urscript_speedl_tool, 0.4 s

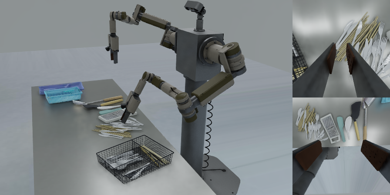R -220 496 2114, 1 100 1, -31 -1 95, 84. L -136 767 1712, -45 89 -7, -20 -2 98, 21. Camera 878, 0 34 94, 100 0 0

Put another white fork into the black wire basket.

speedl(in_tool([0.000, 0.000, 0.000, 0.00, 0.00, 0.00]), a=5) # right
rq_move(0) # right
speedl(in_tool([-0.063, 0.269, -0.002, -0.10, -0.06, 0.30]), a=5) # left
rq_move(191) # left
